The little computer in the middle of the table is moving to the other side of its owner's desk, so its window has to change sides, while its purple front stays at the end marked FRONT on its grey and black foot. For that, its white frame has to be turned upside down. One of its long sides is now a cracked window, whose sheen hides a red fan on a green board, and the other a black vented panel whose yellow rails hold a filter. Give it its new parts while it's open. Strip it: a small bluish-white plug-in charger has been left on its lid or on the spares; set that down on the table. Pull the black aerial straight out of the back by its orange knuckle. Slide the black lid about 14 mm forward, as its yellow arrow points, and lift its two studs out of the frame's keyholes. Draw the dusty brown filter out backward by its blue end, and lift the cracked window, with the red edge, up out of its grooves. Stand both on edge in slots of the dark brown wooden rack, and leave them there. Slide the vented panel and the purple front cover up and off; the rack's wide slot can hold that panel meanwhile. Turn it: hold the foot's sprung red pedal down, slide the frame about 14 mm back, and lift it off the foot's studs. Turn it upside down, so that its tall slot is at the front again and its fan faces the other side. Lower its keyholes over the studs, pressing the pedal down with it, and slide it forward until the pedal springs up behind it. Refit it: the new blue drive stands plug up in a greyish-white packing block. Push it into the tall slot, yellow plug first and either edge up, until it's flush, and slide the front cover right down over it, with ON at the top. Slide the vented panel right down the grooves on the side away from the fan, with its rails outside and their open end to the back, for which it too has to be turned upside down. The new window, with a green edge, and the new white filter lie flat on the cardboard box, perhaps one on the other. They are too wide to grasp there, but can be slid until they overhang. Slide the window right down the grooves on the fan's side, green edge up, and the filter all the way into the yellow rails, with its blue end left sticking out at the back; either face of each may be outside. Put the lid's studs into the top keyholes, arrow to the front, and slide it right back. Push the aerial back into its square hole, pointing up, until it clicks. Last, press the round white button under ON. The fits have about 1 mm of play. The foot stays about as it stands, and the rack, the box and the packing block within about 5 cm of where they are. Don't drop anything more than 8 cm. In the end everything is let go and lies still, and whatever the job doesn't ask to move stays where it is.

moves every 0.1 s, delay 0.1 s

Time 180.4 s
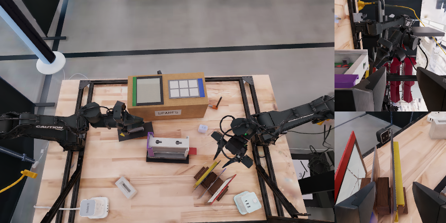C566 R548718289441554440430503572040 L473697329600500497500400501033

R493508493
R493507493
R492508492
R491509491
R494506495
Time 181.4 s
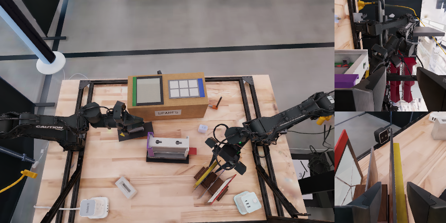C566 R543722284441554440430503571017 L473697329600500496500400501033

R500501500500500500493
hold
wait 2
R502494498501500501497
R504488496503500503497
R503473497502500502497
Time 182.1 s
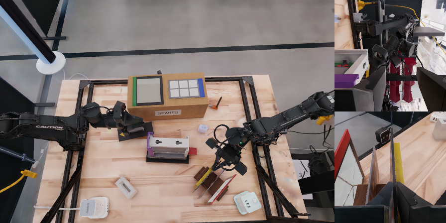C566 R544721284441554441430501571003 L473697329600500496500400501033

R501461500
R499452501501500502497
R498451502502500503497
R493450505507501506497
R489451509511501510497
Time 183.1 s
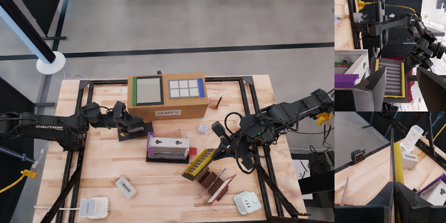C566 R536686289426552458436464568003 L473697329600500496500400501033

R490490507510501509497
R490492508510501509497
R490493508510502509497
R489494508511501509497
R489494508511501509497
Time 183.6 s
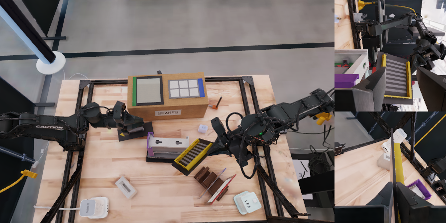C566 R531682293418547467443445561003 L473697329600500496500400501033

R489495508512501509497
R489496507512502509497
R489497509512502510497
R489497509511501510497
R489498509512501510497
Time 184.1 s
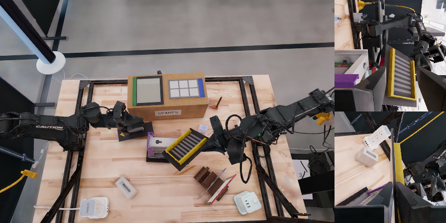C566 R525681297410538477456424547003 L473697329600500496500400501033

R489499508512501510497
R489500508512502510497
R489500508511502510497
R489502509511502509497
R489503508511501509497
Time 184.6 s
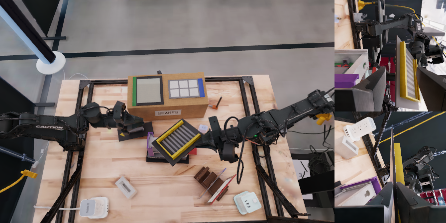C566 R520681300405527485470411534003 L473697329600500496500400501033

R490504508511501509497
R491505507511501509497
R491507507510501508497
R491507506509501507497
R492508505508501506497
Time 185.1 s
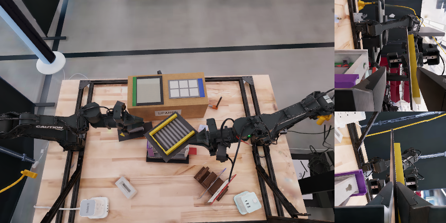C566 R515684304402514490484403517003 L473697329600500496500400501033

R493509505507501506497
R496505503504501504497
R497506502504501503497
R497506502504500503497
R497507503503500503497
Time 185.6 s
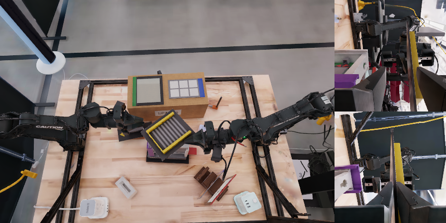C566 R512688306401508492492401508003 L473697329600500496500400501033

R498506503502501502497
R498506501502500502497
R498506501
R498506501502500502497
R498504501
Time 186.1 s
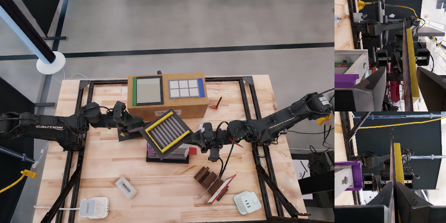C566 R511692307400504493495400505003 L473697329600500496500400501033

R499504501502500501497
R499504501
R499504500501500501497
R499504500501500501497
R499504500502500501497
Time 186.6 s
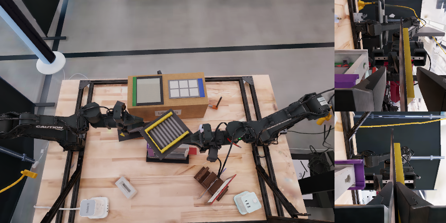C566 R511694307400503493497400503003 L473697329600500496500400501033

R499503501
R498503501501500502497
R499504501
R499504501501500502497
R499504501
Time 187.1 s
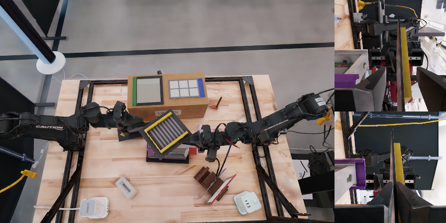C566 R510696308400501493499400501003 L473697329600500496500400501033

R499502500
hold
hold
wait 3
L509500500
L517500500501499500500
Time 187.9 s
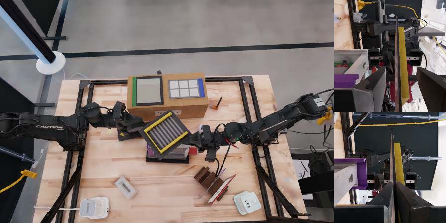C566 R510697308400500493500400500003 L473697329600500496501400501033

L516498500
L513498501
L512499501
L510499500
L507499500
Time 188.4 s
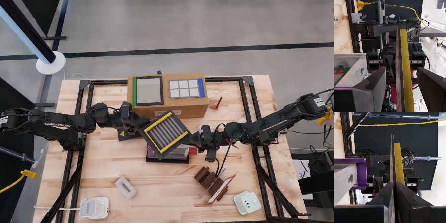C566 R510697308400500493500400500003 L480697329600500497500400500033

L506499500
L505499500
L505499500
L505499500
L505499500
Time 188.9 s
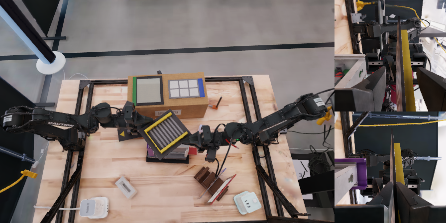C566 R510697308400500493500400500003 L483697329600501497501400500033

L505500501
L503499500
hold
L500499500500500499467
L500499501500500499467
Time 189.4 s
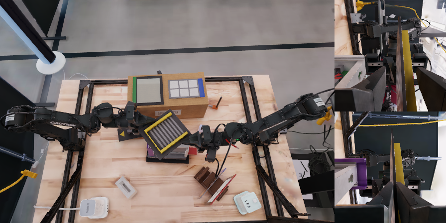C566 R510697308400500493500400500003 L484697329600500497500400500020

L500499501500500500480
hold
hold
hold
hold
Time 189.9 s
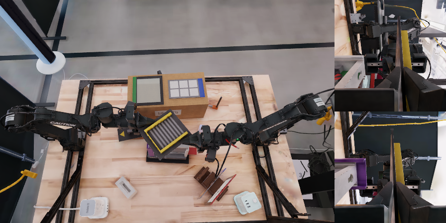C566 R510697308400500493500400500003 L484697329600500497500400500003

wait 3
R500500501501500500529
R500500500501500500529
R500501500500500500523
R500500500500500500505
hold
hold
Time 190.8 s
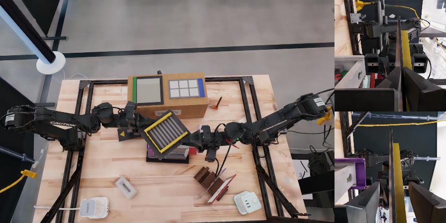C566 R510697308400500493500400499031 L484697329600500497500400500003

hold
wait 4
R506500501
R512500501
R515501500
R515502500
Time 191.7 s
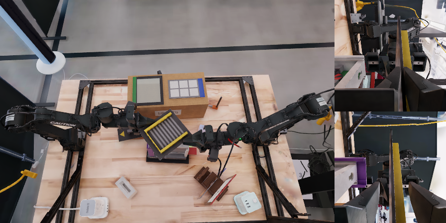C566 R513697308400500492500400499031 L484697329600500497500400500003

R515502501
R512501501
R512501500499501499540
R513502501497501499540
R510504501493502498536 L501495499503500501498
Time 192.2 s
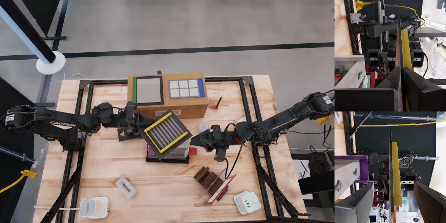C566 R520697308400500493500400500053 L484697329600500497500400500003

R507504501490503498516 L502490497506501502498
R505505499486504497506 L503486496508502502498
R504507500482505496500 L502486495508503502498
R503507499480505496500 L502487495509504502498
R503506499481505496500 L503488494511504503498
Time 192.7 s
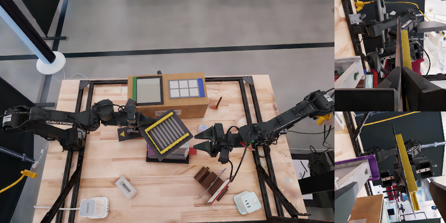C566 R523699308400505499495403522079 L486692327600505494504401490003

R503506499481505496500 L504487494513504503498
R503506499481505496500 L504488493514504503498
R502506499480505496500 L504489492515505504498
R503506499481505496500 L505489491515506504498
R503507499481505496500 L505490492516506505498
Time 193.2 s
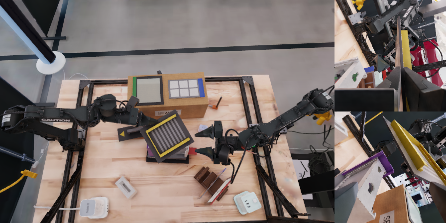C566 R524702308401514506492416554079 L488686324598514487509406467003

R503506499481505497500 L505491492517505505498
R503506499480505496500 L505491491517505505498
R503506499480505496500 L505491491517506504498
R503507498481505496500 L506491491518506505498
R502506498481505496500 L506491492519506505498
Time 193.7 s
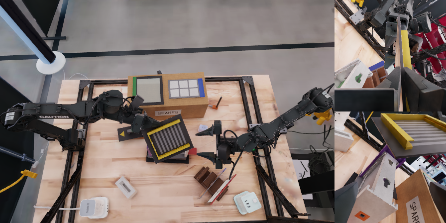C566 R526706307403524509492439579079 L491682320594528482512420441003

R503506499481505496500 L505492491519506505498
R503506499480505496500 L505492491519506505498
R503507498480505496500 L506493491519506505498
R503506498480505497500 L506492491519507505498
R503506499481505496500 L506493491518507506498
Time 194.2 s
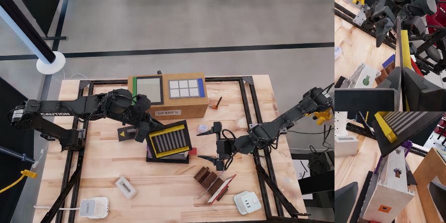C566 R528709306406534508497469595079 L494678315589543483511445417003

R503506499481505496500 L505493491518506505498
R502505498482505497500 L505494492519506505498
R502505498483505497500 L506493492519506505498
R501503499490503498500 L506493492519506505498
R501502499497501499500 L505494492518506505498
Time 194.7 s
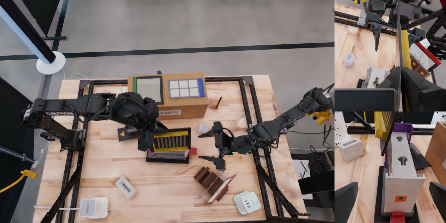C566 R529711306409542506505498600079 L497674311581557488504474403003

L503497495512504503498
L503498495510503503498
L504498495512503504498
L503501496510503503498
L501506498505502501498
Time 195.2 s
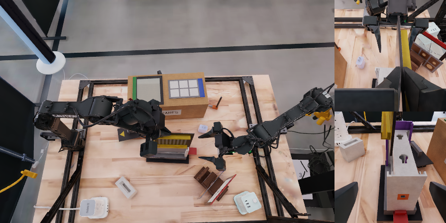C566 R529712305410542505506500600079 L499673308576565495497497400003

L502508500
L501506499502501501498
L500504500
L500505500
L500506500
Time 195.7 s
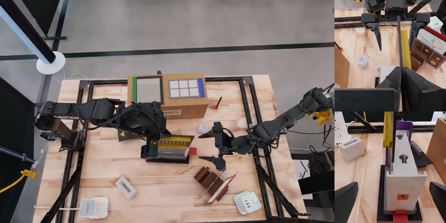C566 R529712305410542505506500600079 L499676307575566496495500400003

L500504500
L500504501
L500505500
L500505500
L500505500
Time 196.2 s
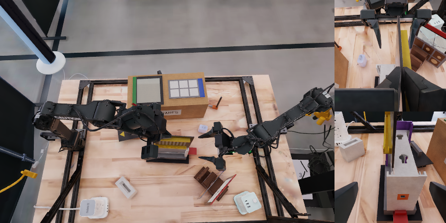C566 R529712305410542505506500600079 L499679307575566496495500400003

L500505500
L500504500
L500504500
L500503500
L500502500
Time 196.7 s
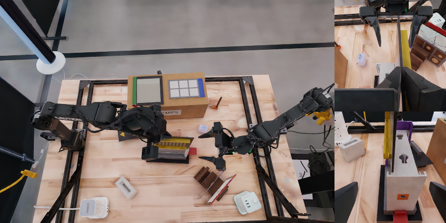C566 R529712305410542505506500600079 L500681307575566496495500400003

hold
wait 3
L497501499
L495502498
L496505498
L499507499
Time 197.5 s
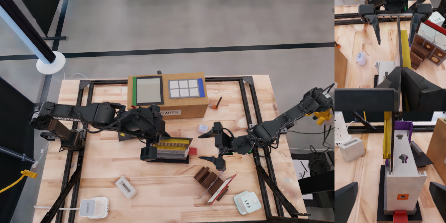C566 R529712305410542505506500600079 L498682307575566496495500400003

L500505500
L500501500
L502500500
L504499500
L504500500
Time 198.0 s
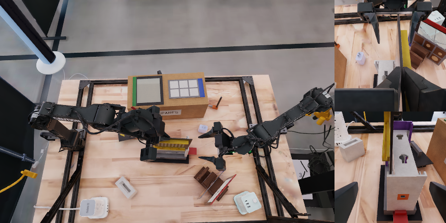C566 R529712305410542505506500600079 L499683307575566496495500400003

hold
L499502500499500499498
L498503500499500498498
L498504501
L498503500500500498498
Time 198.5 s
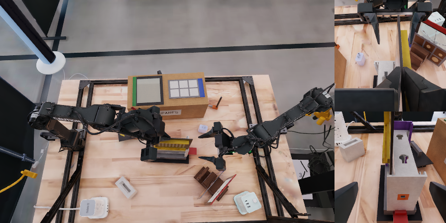C566 R529712305410542505506500600079 L499683307576565496495500400003

L497503500500500497498
L498503500
L499502500
hold
hold
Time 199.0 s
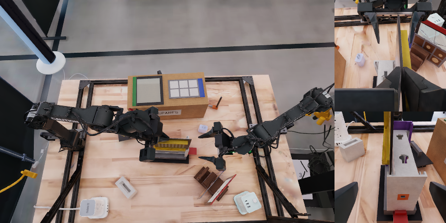C566 R529712305410542505506500600079 L498684307578562496495500400003

hold
L500514501
L501527500
L501535499
L501535499
L501533500
L501529500
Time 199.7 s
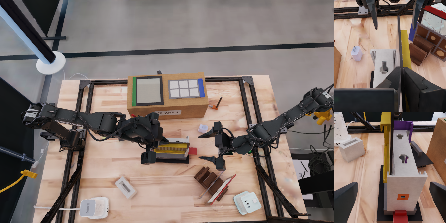C566 R529712305410542505506500600079 L497698307578563496495500400003

L501520499
L500516499499499499498
L500516499
L500515500
L501511500
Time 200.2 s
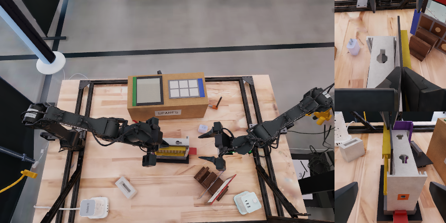C566 R529712305410542505506500600079 L497708307579562496496500400003

L500510500
L500506499
L500504500
L500504500
L501506500
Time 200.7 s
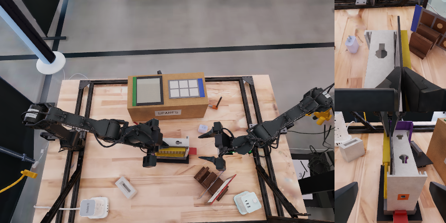C566 R529712305410542505506500600079 L497712307579562496496500400003

L501506499
L500506499
L500505500
L500503500
hold
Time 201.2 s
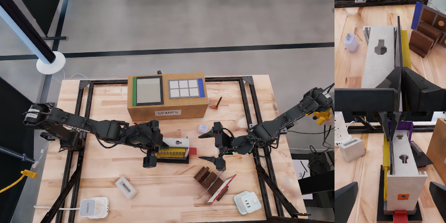C566 R529712305410542505506500600079 L497714307579562496496500400003

hold
hold
L500501500500500500522
L500501500500500500522
L500500500500500500516
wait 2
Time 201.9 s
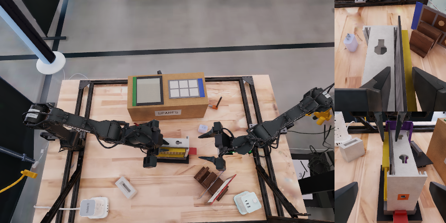C566 R529712305410542505506500600079 L497714307579562496496500400023

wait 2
L494488501
L488476502
L489476514500500502540
L493482526501499504540
L497493534501499506534
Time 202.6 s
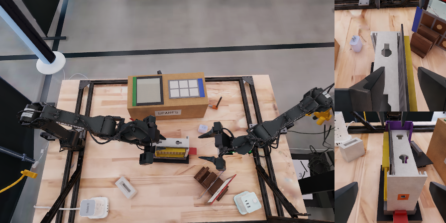C566 R529712305410542505506500600079 L494706312577564497497499400055

L500499535501499506515
L502503536501499506505
L503503537501499506500
L503502536500499506500
L503502536500499506500
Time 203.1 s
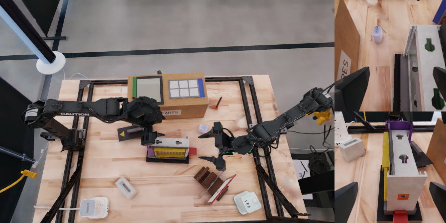C566 R529712305410542505506500600079 L494707329570571499499500400069

L502503537501499506500
L502502537501499506500
L502502536501498506500
L503502536500498506500
L503502537500499506500
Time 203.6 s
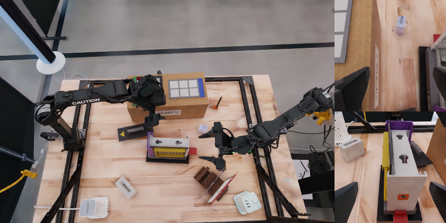C566 R529712305410542505506500600079 L495708349561579501502500400069

L502503537500499506500
L502502536501499506500
L503502536501499506500
L502501535501499505500
L501501521500499503500
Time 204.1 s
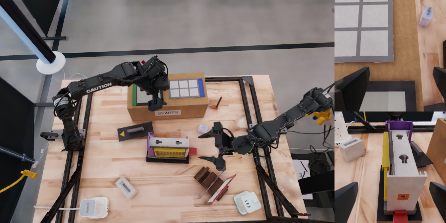C566 R529712305410542505506500600079 L495710366553585502504500400069

L501501518500499503500
L502501518501500503500
L501501520501499503500
L501501516500500503500
L501501512
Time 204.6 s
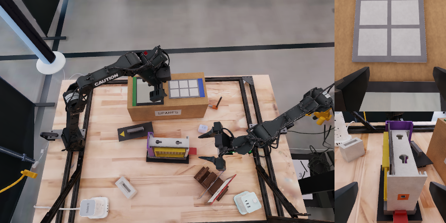C566 R529712305410542505506500600079 L495711377548588503506500400069

L501504507
L501507503
L500506501
L500506501501500501500
L501504501
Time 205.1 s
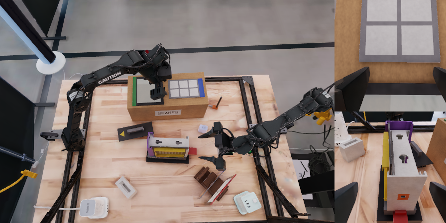C566 R529712305410542505506500600079 L495713379547588502506500400069

L501504501
L500505501
L500504501
hold
hold
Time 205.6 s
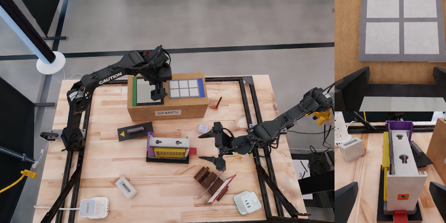C566 R529712305410542505506500600079 L495715379546589503506501400069

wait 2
L500503499
L501508498499500499500
L502508499
L502505500
L497503500
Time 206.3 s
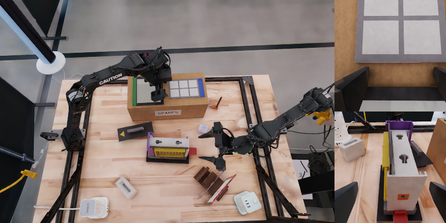C566 R529712305410542505506500600079 L496718379547588503506500400069

L493504500
L490505500
L490506501
L489506500
L488505500
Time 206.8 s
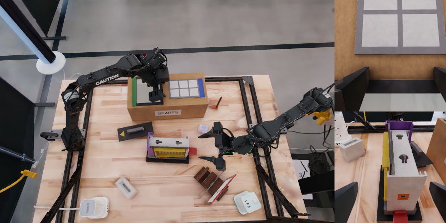C566 R529712305410542505506500600079 L493717379550587503506500400069

L487505500
L487505500
L487505500
L487505500
L489506500
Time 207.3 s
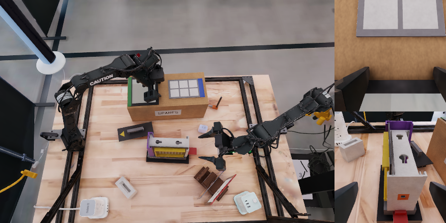C566 R529712305410542505506500600079 L488717378550587503506500400069

L489507500
L488508500
L487508500
L488507500
L489508500499500503500
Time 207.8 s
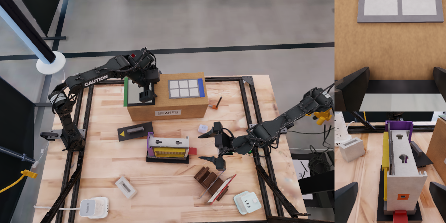C566 R529712305410542505506500600079 L483717378551586503505500400069

L491508500499500503500
L493507499499500503500
L493507499
L492507500
L492507500
